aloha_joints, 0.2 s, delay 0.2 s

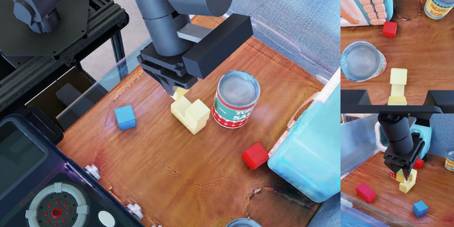R joints 10 83 57 -37 6 11, 303 41 74, 46 -3 -89, -5 -100 1, 26. Camera 491 -186 552, -30 34 -89, 75 66 0
[0.166, 1.452, 0.989, -0.644, 0.106, 0.187, 0.36]

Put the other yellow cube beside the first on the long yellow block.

[0.160, 1.449, 0.994, -0.632, 0.132, 0.239, 0.00]
